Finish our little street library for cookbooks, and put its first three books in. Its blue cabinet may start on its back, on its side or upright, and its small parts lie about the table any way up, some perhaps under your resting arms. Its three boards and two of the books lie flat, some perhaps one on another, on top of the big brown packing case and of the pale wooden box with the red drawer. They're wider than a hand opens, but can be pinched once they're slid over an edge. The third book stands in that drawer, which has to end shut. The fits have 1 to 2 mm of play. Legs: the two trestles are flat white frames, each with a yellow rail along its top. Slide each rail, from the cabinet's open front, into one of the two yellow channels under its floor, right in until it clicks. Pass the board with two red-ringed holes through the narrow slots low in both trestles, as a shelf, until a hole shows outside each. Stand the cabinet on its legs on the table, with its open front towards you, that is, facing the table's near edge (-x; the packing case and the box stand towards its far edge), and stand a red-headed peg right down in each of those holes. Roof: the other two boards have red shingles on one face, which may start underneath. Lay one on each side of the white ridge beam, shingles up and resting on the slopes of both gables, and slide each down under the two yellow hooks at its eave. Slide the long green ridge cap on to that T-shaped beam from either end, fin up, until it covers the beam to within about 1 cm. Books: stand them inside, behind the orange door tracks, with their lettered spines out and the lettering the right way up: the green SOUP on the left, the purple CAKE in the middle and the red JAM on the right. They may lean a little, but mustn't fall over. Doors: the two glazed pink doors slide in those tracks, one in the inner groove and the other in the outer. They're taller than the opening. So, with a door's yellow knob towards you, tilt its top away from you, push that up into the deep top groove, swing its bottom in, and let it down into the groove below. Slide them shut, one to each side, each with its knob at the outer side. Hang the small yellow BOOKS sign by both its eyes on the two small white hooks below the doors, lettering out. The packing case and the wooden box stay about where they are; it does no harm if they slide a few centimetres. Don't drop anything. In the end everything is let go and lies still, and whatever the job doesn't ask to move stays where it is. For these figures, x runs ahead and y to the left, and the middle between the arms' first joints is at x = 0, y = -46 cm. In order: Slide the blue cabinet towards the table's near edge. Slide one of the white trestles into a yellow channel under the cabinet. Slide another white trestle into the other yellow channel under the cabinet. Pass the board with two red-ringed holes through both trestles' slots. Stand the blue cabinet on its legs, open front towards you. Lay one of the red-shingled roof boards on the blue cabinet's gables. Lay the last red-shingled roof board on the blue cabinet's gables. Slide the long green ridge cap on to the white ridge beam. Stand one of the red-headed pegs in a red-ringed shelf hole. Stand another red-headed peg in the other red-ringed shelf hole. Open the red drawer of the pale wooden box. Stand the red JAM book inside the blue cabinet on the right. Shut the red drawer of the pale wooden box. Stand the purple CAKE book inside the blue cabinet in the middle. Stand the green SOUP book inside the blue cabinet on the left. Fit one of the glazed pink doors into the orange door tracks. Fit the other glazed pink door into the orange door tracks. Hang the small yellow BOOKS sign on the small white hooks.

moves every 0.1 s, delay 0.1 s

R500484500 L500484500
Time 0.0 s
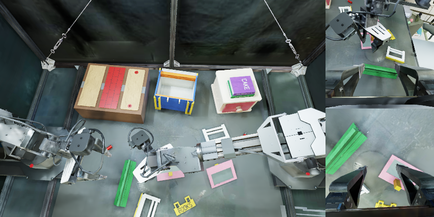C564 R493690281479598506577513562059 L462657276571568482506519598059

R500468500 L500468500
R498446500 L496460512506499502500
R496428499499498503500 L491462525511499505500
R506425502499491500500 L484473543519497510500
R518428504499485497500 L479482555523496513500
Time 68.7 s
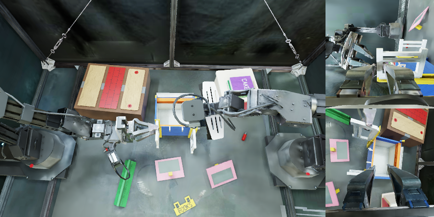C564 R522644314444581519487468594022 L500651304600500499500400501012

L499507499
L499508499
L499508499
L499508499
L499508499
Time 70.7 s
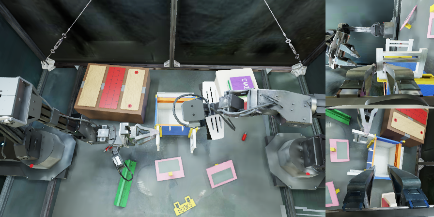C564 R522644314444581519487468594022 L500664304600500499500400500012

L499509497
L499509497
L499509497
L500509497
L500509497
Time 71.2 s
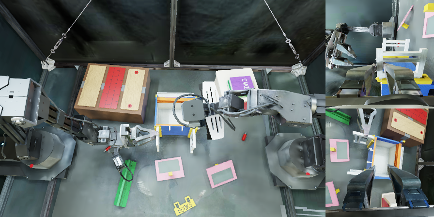C564 R522644314444581519487468594022 L500667304600500500500400500011

L500508497
L500508497
L500508498
L500504497
L501501497
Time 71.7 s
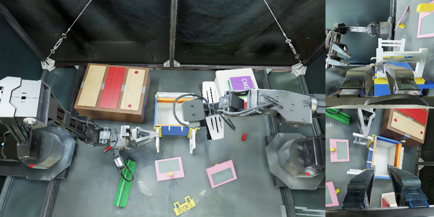C564 R522644314444581519487468594022 L500670304600500500500400500011

L501501497
L501501497
L500501498
L500501498
L500501498
L500501498
L500501498
L500501498
L500501498
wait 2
L500501498500501500514
L500501498500501500512
L500501499500501500509
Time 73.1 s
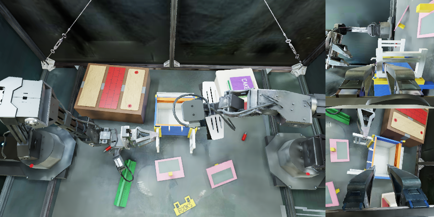C564 R522644314444581519487468594022 L500671304600501499501400500022

L501498500
L501498500
L501497501
L501497501
L501497501
L501497501
L501497501
L501497501
L501497501
L500497501
L500497500
L500498500
L500498500
L500498500
L500498501
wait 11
L486499501
L472499500
L467491499500501498500
L469483497501502495500
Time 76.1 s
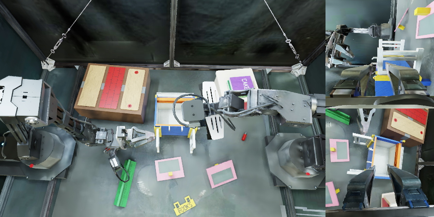C564 R522644314444581519487468594022 L494669304600498498498400500022

L485465496502503490500
L499451495503503486500
L518447505504501488508
L532449517504498491508
L542459534503493498507
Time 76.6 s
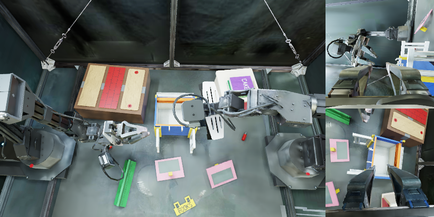C564 R522644314444581519487468594022 L496649304598481495480402496029

L545468544502489503500
L543478555500486508505
L541482560498485511500
L536486566495483513505
L531488568493482514500
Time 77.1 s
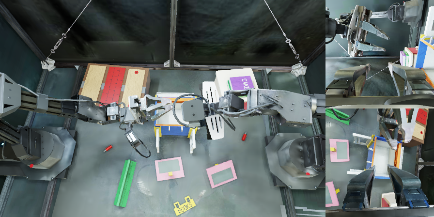C564 R522644314444581519487468594022 L514639326599492513493400493036

L524490570491482515505
L519491572489482516500
L511494573486482517500
L505499570483482518500
L496501564481482518506
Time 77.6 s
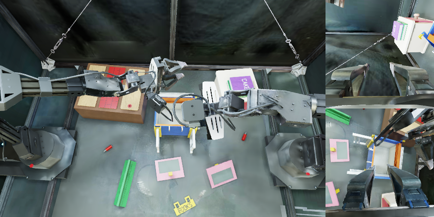C564 R522644314444581519487468594022 L522637357590521537519402511041

L490503558479483517506
L483504549477484517506
L479504543475485516500
L472504534474485516505
L468505527473485516500
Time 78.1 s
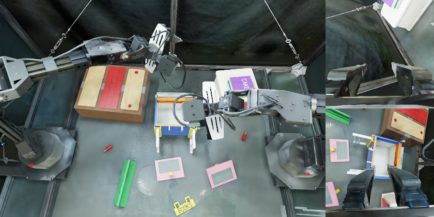C564 R522644314444581519487468594022 L516639377571554544535418545049

L463506518472485515505
L460507512471484515500
L458509504471484516500
L457510498471484516500
L457513492471484516500
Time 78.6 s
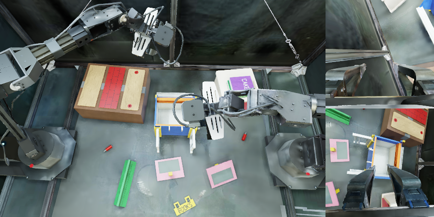C564 R522644314444581519487468594022 L498644384543586528535455582054

L457516488471483517500
L460524484472484518500
L463531481473485520500
L469544478475489520500
L473553475477493520500
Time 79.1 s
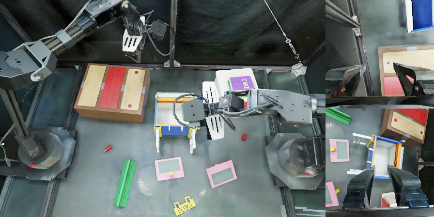C564 R522644314444581519487468594022 L478658378509599493514506599054

L484537482485497513500
L493517490492500506500
L498503495497501501500
L500500497
L500499497
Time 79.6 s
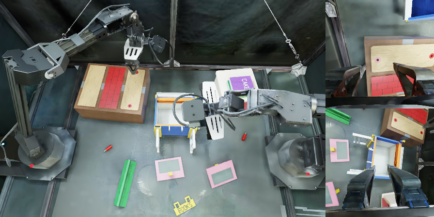C564 R522644314444581519487468594022 L475667374498598481510519598054

L500499497
L499499498
L500498498
L499498498
L499498498
L499498498
L500498498
L500498497
L500498498
L500498498
L500498498
L500498498
L500498499
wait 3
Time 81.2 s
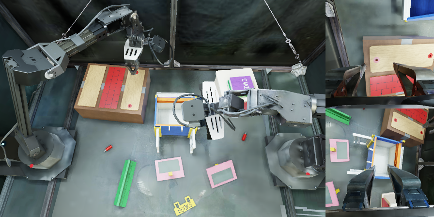C564 R522644314444581519487468594022 L474667373498598480510520597054

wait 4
L499502500
L499505500
L498506500
L499507499
L498508499
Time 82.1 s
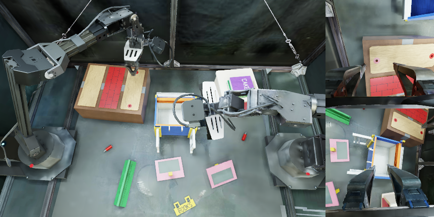C564 R522644314444581519487468594022 L474669373498598480510520597054

L498506500
L499506500
L499507499
L499508499
L499509499
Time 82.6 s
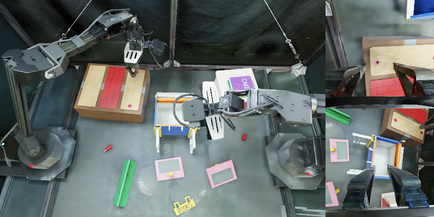C564 R522644314444581519487468594022 L474671373498598480510520598054

L499510499
L499510500
L499511499
L500500500500500500500
hold
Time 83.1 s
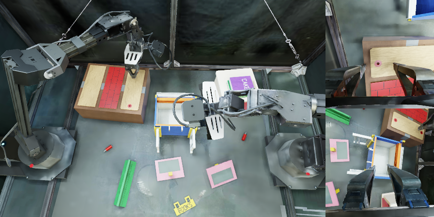C564 R522644314444581519487468594022 L474673373499598481510519598054

hold
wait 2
L500501496
L500503491
L500504487
L499505484
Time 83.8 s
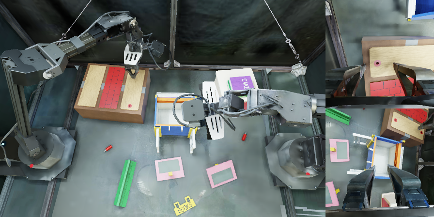C564 R522644314444581519487468594022 L474673372500598482510518598055

L500505481
L500504480
L500504480
L501504479
L501504480
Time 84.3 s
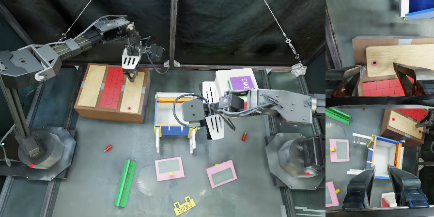C564 R522644314444581519487468594022 L473673368500598482510518598055

L501505479499500502500
L501505480
L501505481
L501507483
L500507483
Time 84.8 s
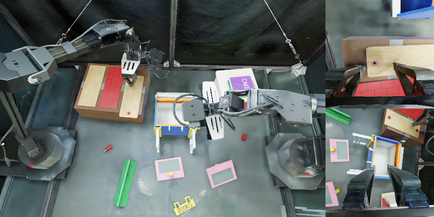C564 R522644314444581519487468594022 L473673363500598482509517598055

L500506483
L501505482498501502500
L501506485498501502500
L501507488498501502500
L500507490
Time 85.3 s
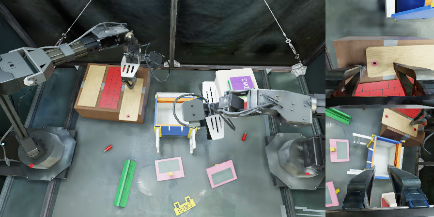C564 R522644314444581519487468594022 L472673360500598482509517598055

L500506491
L500500500500500500500
hold
hold
L500501498
L500501498
L500501498
hold
L500501498
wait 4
L500501498
hold
L500490501
L501479503
L511469501502501494500
L520464498504503488500
L532457492506505481500
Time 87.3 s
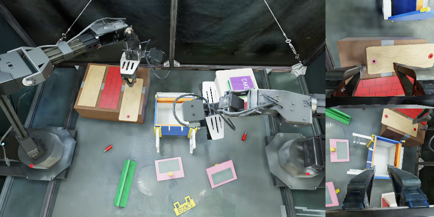C564 R522644314444581519487468594022 L475666360504598482511517598055

L540451488508507476500
L547444481509509472494
L548440478509510471494
L547439474510511471495
L545438471510511471500
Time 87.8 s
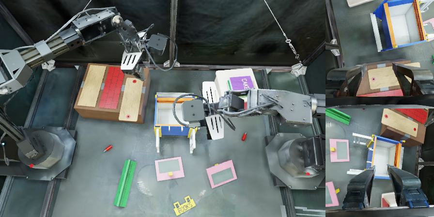C564 R522644314444581519487468594022 L490646354536593490525501597049

L542437468509510471500
L539438466508510471500
L535440463507509472500
L532441461507509472500
L529441459506508473495
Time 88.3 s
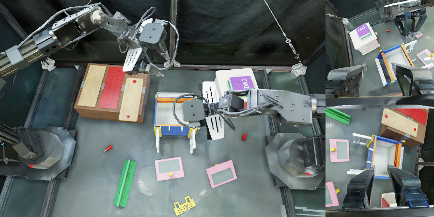C564 R522644314444581519487468594022 L507620340570571492534476591048

L526441457506507473495
L523441456505507473495
L521441455504506472500
L517442454503505472500
L514444453502503472500
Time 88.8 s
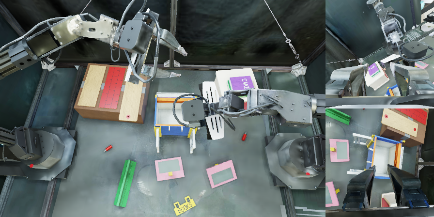C564 R522644314444581519487468594022 L517590320594533488528452583042

L511448451500501472495
L509453452498499473495
L507467454496495476495
L506480457494492480500
L506506461494488488495
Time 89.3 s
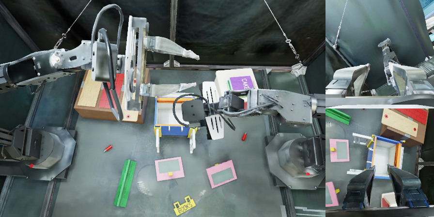C564 R522644314444581519487468594022 L520570299599493491504445583036

L506528465493485495500
L503550470497483502500
L500563472501483508500
L496573476504483513500
L492577478505484516500
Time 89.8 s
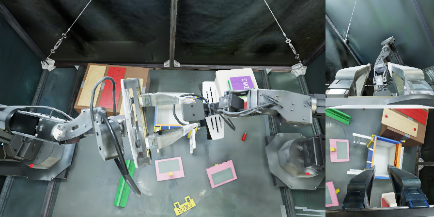C564 R522644314444581519487468594022 L519588285599495515484447583032

L487578483508485518494
L482577484510486519494
L476576487512487519500
L472575489514487519500
L467571494517487519500
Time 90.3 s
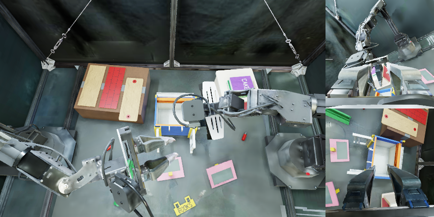C564 R522644314444581519487468594022 L511616280592515535483433572027

L463569497519487520500
L458565503521487519500
L455561507523487518500
L451556514525486517500
L449552520527485516500
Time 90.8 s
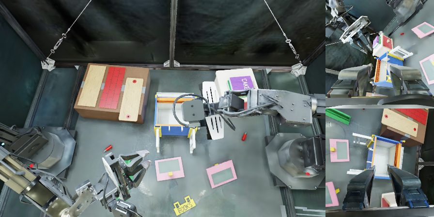C564 R522644314444581519487468594022 L490646282575525562494410544027

L450546528528485513500
L450542535529485511500
L455539544526486506500
L459536549524488503500
L465536554517490501500
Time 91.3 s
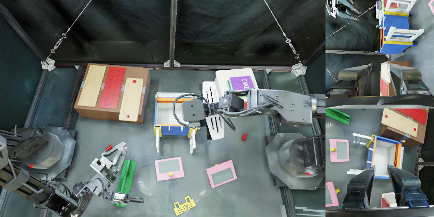C564 R522644314444581519487468594022 L470664298556506582500400507027

L469536558512490500500
L480523540507494500500
L490510520505498501500
L496502505503501501500
L497501502
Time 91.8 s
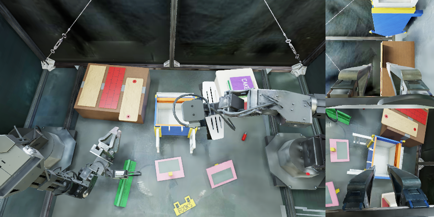C564 R522644314444581519487468594022 L463673312549498587499400498027

L497501502
L498501502
L498501502
L498501502
L498500502
L498501502
L497501502
L497501502
L497501502
L498500502
L498500502
L497501502
L497501502
L498501502
L497501502
L497500502
L498501502
L498501502
L497501502
L498501502
L498501501
L497501501502501501515
L496500500502501501515
L497500500502501501509
L497500500
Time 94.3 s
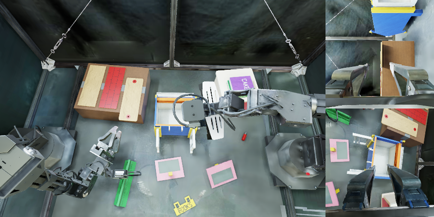C564 R522644314444581519487468594022 L463673312549498587499400498041

L498500500
hold
L498500501
L498500501
L498500501
L498500501
L498500501
L498500501
L498500501
L498500501
L498500500
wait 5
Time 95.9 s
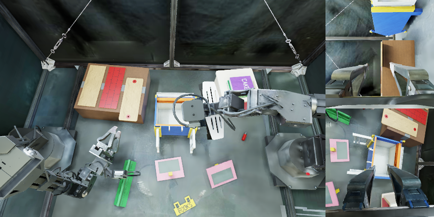C564 R522644314444581519487468594022 L462673312549497587500400497041

hold
hold
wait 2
L505500509
L511500516499499501500
L508501516
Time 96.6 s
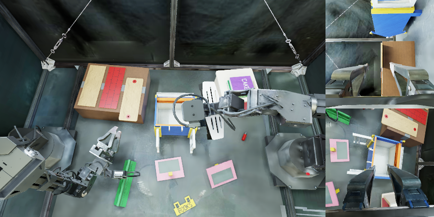C564 R522644314444581519487468594022 L464673313550497586500400496041

L508500516
L510499514
L510499515
L506499511
L505499509
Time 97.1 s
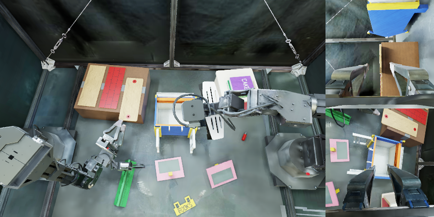C564 R522644314444581519487468594022 L467673319549498587502400497041

L506498508
L505498510
L505499510
L506499509
L506498509
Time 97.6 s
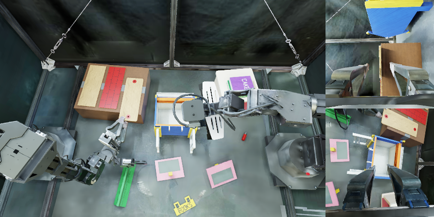C564 R522644314444581519487468594022 L469673322550498587502400497041

L504498507
L503498504
L503498502
L502498502
L502498502
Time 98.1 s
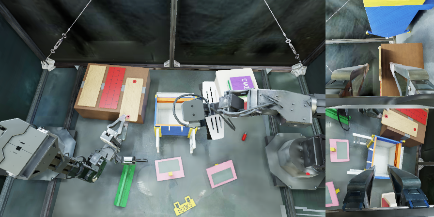C564 R522644314444581519487468594022 L469673324550498587502400497041

L502498502
L502498502
L502498502
L502498502
L502498502
L502499501
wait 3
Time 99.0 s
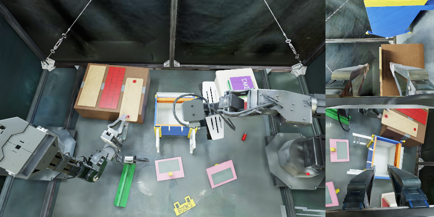C564 R522644314444581519487468594022 L470673324549498587502400497041

hold
L500500501500500500460
L500499500500500500460
L500499500500500500472
L500499500500500500493
hold
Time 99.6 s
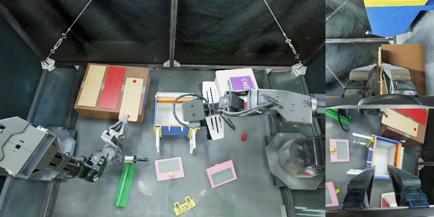C564 R522644314444581519487468594022 L470673324549499587502400497004

hold
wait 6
R504485497501498499500 L500487500
R509472495503497497500 L501474499
R519454492505496496500 L507463496498502497496
R527444488506494495500 L512459493496503495496
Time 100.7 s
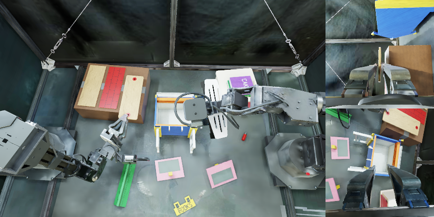C564 R525639313446582520484467593022 L471667324549498587501400497004

R541447486507493493500 L519455487494508489496
R551454487508493492500 L525452480492512483496
R558480490510494491500 L531454473489516478496
R561503493511494491500 L535458468488519475496
R554528495510494491500 L536464465487521474496
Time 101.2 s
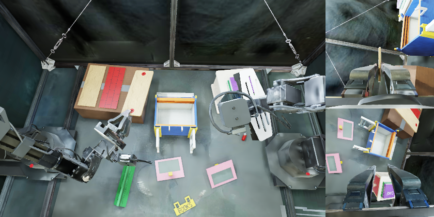C564 R547621307454585526471458586022 L480646317561496579477404513004

R545540497508495493500 L536469463486522474496
R533543498506495494500 L537476461485523475496
R525540498505496496500 L538480460485523476496
R515530500503498497500 L541488458484524478496
R508523501502499497500 L544495457484524480496
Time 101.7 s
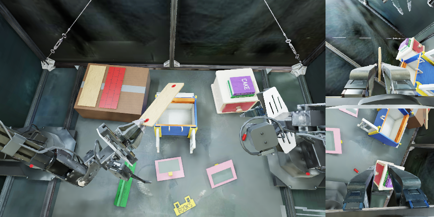C564 R561634305457585530462453580022 L493637304578487561453422543004

R504516504501501497500 L549509461484524484496
R501512505501503496500 L554519466484523486496
R500509504501503497500 L554533483487518491496
R500508503501502497500 L552541496490514495496
R500507502500501497500 L534529501495507498496
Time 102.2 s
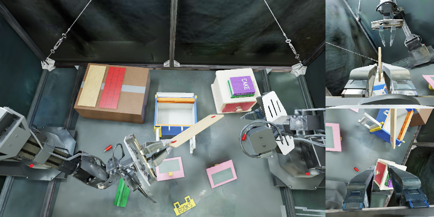C564 R563638306458585531462452579022 L514644291590480538458448574004

R500507502 L517513501499503499496
R500507502500501497500 L507502496
R500506502 L504500495
R500507502 L503500496
R500507502 L503500496
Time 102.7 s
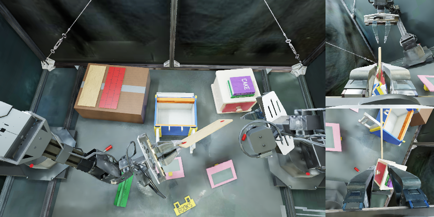C564 R563638306459586531462453579022 L520649292592480535460450577004

R500506502 L503500496
R500507502 L502499497
R500507502 L502500497
R500506502 L502499497
R500507502 L502500497
R500507502 L502500497
R500507502 L501500497
R500506502 L501500498
R500506502 L501500498
R500505502 L501500498
R500504502 L501500498
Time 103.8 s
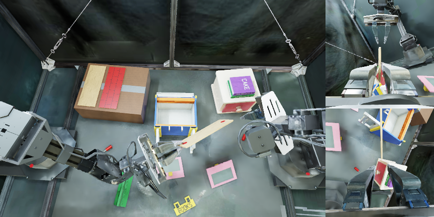C564 R563638306459586531462453580022 L520649292592480535460451577004

R500504501 L501500498
R501505501 L501500498
R501505501 L501500498
R500504501 L501500498
R500504501501500498505
R500504501501500498505
R500504501 L501500498
R501504501
R501504501
R500503501
R500503501
R496510504501501499500
R492517508502501500500
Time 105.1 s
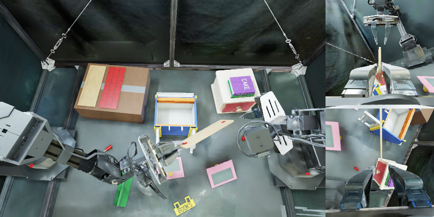C564 R562639306460586532461453579026 L520649292592480535460451577004

R493515507
R493515508
R493515507501502500500
R493516507
R496511505
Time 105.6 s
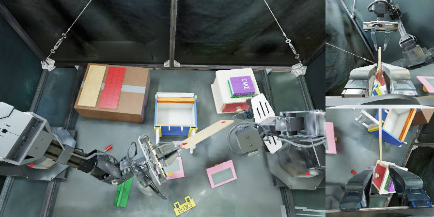C564 R559645309460585533462451578026 L520649291592480534460451577004

R497509505
R498509505
R497510505
R497509504
R497509504
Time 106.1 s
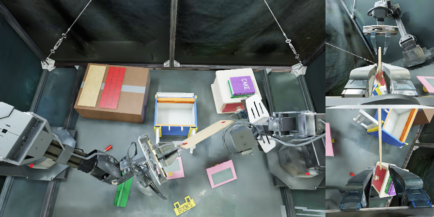C564 R558648310460585534462451579026 L520649291592480534460451577004

R498509505
R499507504
R500505503
R501503501
R501502501
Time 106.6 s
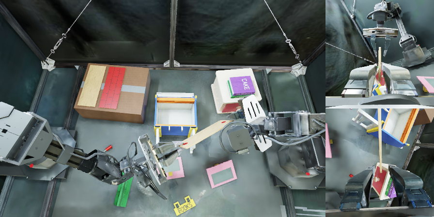C564 R557650311460585534463451579026 L520649291592480535460451577004

R501502501
R501502501
R501502502
R501502502
R501502501
R501502501
R501502501
R501502501
R501502502
R501502501
R501502501
R501502501
R501502501
R501502501
R501502501
R501502501
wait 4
R500501501501500500474
R500500500501500500474
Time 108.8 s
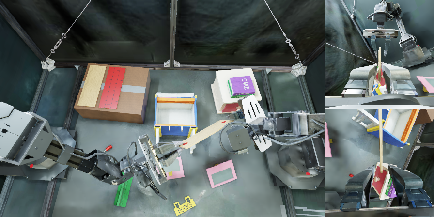C564 R557651311460585534462451579020 L520649291592480535460451577004

R500499500500500500487
hold
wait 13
L500499501500500500516
L500500501500500501516
L500500500500500501512
